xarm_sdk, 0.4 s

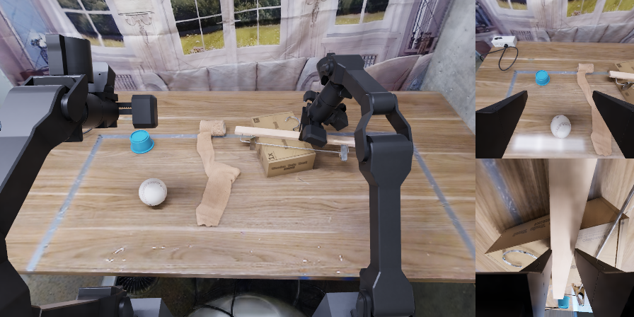R 488 -186 88, 13 33 -94, -98 18 -7, 23. L 349 248 284, 77 -1 -63, -2 -100 -1, 86. Camera -139 7 658, 68 0 -73, -2 -100 -2
right.set_servo_cartesian([488.3, -185.8, 87.6, -175.6, 20.2, -98.7])
right.set_gripper_position(231)
left.set_servo_cartesian([349.4, 248.4, 283.9, -179.3, -50.7, -1.5])
left.set_gripper_position(850)

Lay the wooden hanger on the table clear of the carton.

right.set_servo_cartesian([486.2, -219.0, 114.5, -174.9, 22.6, -110.2])
right.set_gripper_position(0)
left.set_servo_cartesian([349.4, 248.4, 284.2, -179.3, -50.7, -1.5])
